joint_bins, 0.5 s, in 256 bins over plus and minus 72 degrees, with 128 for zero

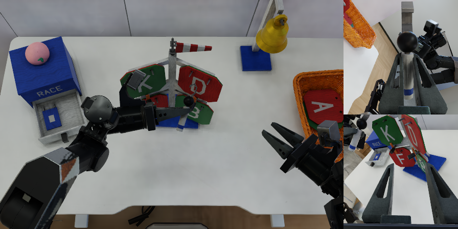R joints 6 75 -24 -41 37 22, 284 -201 301, 72 68 -13, 57 -69 -45, 39. L joints -29 113 -54 -65 -53 -67, 328 -4 319, 13 -99 5, -48 -2 88, 14. Camera 39 25 1035, 36 0 -93, -1 -100 0

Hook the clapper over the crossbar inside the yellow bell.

148 163 125 70 149 191 105 125 134 123 121 126 123 0
